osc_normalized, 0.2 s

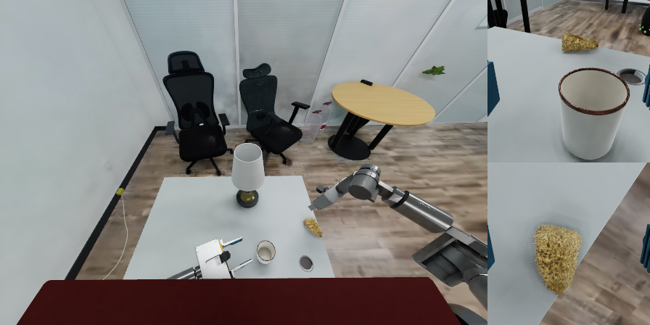R 389 -340 174, 18 11 -98, 54 -84 0, 74. L 199 0 163, 42 -88 -22, -90 -43 0, 74. Base. Camera 54 -5 830, 67 0 -75, -1 -100 -1

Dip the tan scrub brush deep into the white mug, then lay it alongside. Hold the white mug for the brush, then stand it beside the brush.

[-0.001, -0.001, -0.088, 0.000, 0.000, 0.000, -1.00, 0.000, 0.000, -0.087, 0.000, 0.000, 0.000, -1.00, 0.000, 0.000, 0.000]
